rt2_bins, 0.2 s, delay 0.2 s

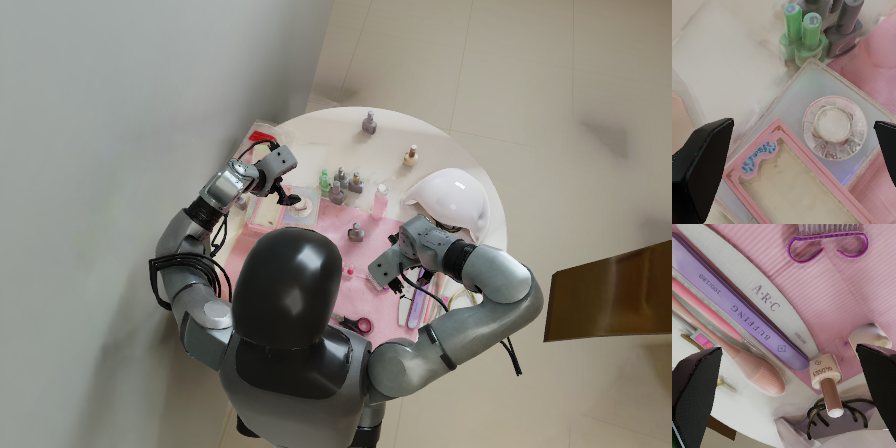R 243 -156 99, 5 -6 -100, 74 67 -1, 75. L 379 137 100, 47 -43 -77, -73 -68 -7, 81. Camera -82 -69 897, 44 9 -90, 21 -98 0

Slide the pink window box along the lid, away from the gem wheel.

0 128 128 128 128 128 128 19 123 131 125 121 120 153 0
